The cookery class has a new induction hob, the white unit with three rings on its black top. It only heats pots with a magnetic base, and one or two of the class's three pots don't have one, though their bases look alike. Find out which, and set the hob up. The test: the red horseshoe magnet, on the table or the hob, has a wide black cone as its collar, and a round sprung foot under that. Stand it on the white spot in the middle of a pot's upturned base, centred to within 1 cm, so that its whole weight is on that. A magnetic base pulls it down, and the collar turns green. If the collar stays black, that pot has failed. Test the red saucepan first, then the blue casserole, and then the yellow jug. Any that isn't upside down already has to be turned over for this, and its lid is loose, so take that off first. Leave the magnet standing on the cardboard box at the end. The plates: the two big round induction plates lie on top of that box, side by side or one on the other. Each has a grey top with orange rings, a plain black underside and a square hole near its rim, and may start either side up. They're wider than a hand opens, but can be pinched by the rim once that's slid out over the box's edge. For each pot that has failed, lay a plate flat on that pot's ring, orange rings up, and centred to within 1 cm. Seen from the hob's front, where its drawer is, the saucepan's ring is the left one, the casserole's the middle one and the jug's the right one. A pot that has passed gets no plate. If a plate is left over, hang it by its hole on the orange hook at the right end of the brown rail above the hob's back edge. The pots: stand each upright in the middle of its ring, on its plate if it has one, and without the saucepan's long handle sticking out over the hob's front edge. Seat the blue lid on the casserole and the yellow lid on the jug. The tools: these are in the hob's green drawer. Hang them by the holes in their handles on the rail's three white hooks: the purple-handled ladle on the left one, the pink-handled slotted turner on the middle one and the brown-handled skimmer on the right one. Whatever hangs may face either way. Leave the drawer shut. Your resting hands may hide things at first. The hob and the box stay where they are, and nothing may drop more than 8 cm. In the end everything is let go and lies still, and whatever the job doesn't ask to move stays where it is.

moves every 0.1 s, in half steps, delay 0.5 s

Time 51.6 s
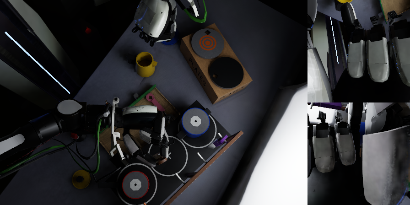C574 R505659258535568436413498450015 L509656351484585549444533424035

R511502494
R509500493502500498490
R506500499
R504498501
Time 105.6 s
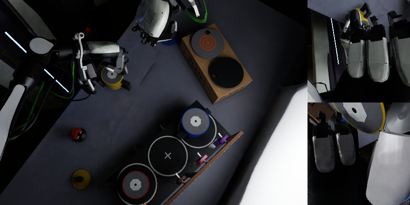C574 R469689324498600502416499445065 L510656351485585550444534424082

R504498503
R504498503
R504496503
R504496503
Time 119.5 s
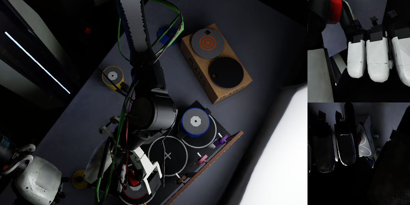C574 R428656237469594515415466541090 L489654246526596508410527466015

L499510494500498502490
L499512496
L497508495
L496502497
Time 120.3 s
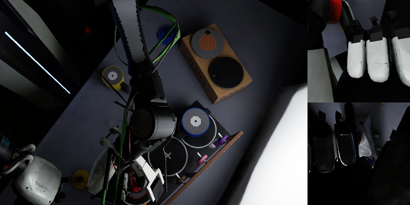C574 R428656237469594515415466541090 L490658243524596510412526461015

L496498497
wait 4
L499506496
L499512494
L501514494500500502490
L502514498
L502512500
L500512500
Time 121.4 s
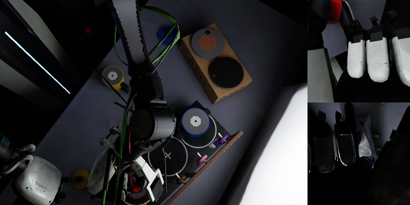C574 R428656237469594515415466541090 L490658243524597510412526461015

L500514500
L500508498
L502504500500500500531
L502500500500500500531
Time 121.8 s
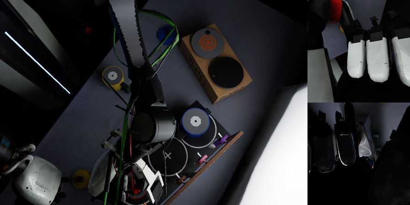C574 R428656237469594515415466541090 L490660241523597509411525461015

L502500500500500500522
L502500500500500500514
L500500500500500500509
L500500500500500500507
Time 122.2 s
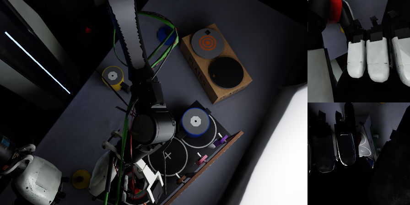C574 R428656237469594515415466541090 L490662242523597510411525462016

L500500500500500500506
L500500500500500500505
L500500502500500500505
hold
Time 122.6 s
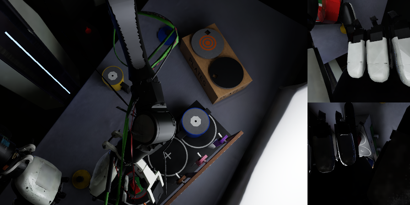C574 R428656237469594515415466541090 L490662241523597509411525461034

hold
hold
hold
hold
hold
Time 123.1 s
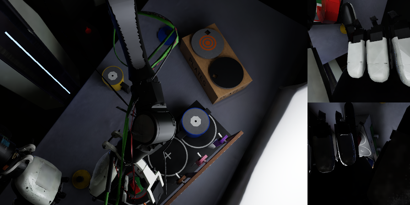C574 R428656237469594515415466541090 L490662241523597509411525461036

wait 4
L500500500500500500461
L500500500500500500461
L500500500500500500477
L502500500500500500489
L500500500500500500489
L500500500500500500489
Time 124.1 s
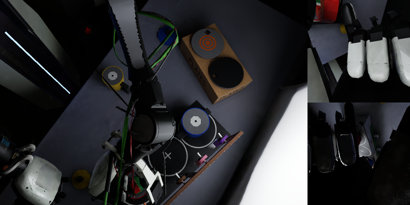C574 R428656237469594515415466541090 L490662241523597509411525462037

L500470500
L500440500
L501448496
L501474494
hold
L500504502
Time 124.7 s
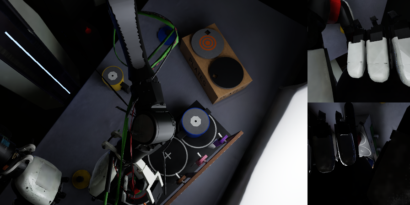C574 R428656237469594515415466541090 L490662242523597510411525461014

hold
hold
hold
L512500512500496500490
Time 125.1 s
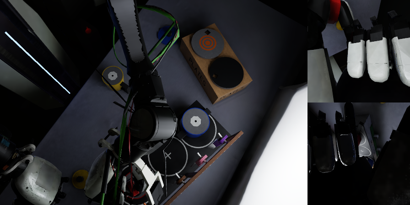C574 R428656237469594515415466541090 L489654241523597508411524461014

L524498526500494500490
L544498543500490500490
L557496553500486500490
L559494555500486500490
L559492555498486500490
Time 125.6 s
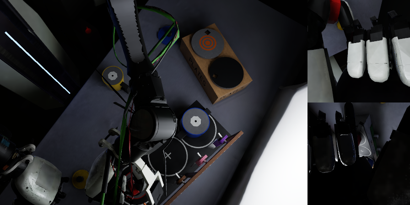C574 R428656237469594515415466541090 L489655241523597509411525461014

L557492555498486500490
L556492557498486500490
L541494540498490500490
L541494540498490500490
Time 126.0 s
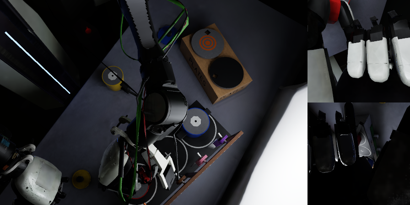C574 R428656237469594515415466541090 L496655248522597511413525457014

L546494545500490500490
L551492552500488500490
L543494541500490500490
L544494543498490500490
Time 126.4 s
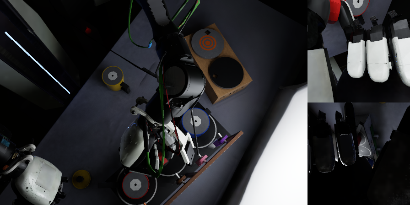C574 R428656237469594515415466541090 L508654260521597513418524448014

L546494547498488500490
L545492549498488500490
L541494540500490500490
L533500533500492500490
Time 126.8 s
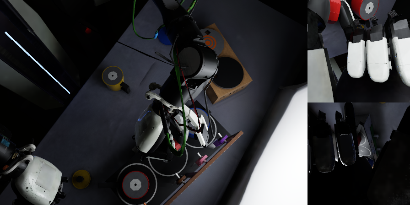C574 R428656237469594515415466541090 L516654269520597515422525442014

L526504526500494500490
L523506524500494500490
L521508521
L518506517500496500490
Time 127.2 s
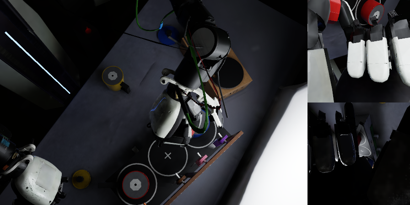C574 R428656237469594515415466541090 L523653276519597515426524438014

L512504512
L507506509500496502490
L505510507
L505514505
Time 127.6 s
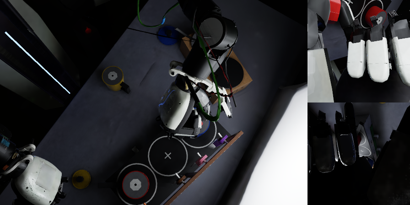C574 R428656237469594515415466541090 L529654282519597516429525434014

L505514505
L504512503
L504506503
hold
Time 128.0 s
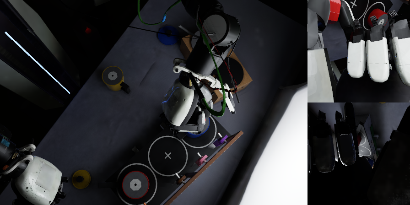C574 R428656237469594515415466541090 L531655284518597517430525433014

hold
hold
L504504503
L504510503
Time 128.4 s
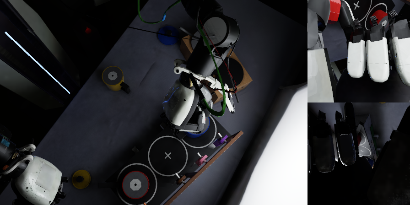C574 R428656237469594515415466541090 L531657284518597517430525433014

L504512503
L502512502
L500512500
L500512500
L500506500500500500531
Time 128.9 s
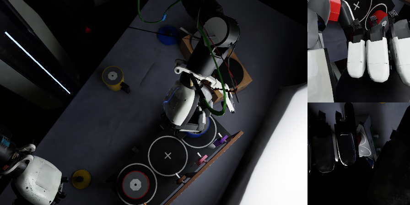C574 R428656237469594515415466541090 L532657284518597517430524433014

L498502500500500500531
L500502500500500500522
L500502500500500500514
L500502502500500500509
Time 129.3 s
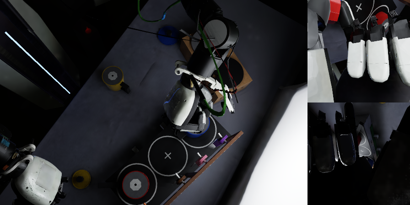C574 R428656237469594515415466541090 L532660285518597517430525433014

L498502502500500500507
L500502500500500500506
L498502500500500500505
hold
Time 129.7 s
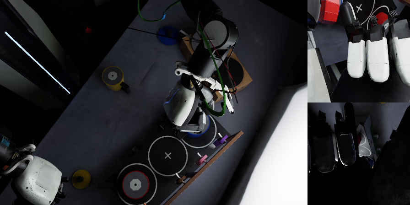C574 R428656237469594515415466541090 L532660285518597517430524432032

hold
hold
hold
hold
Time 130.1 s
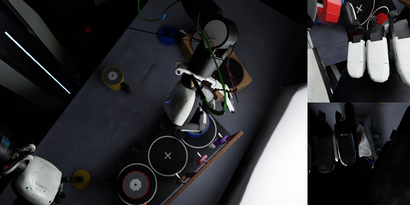C574 R428656237469594515415466541090 L533660285518597516431524432035

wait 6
L500500500500500500462
L500500500500500500462
L500500500500500500478
L500500500500500500490
L500500500500502500490
L500500500500500500490
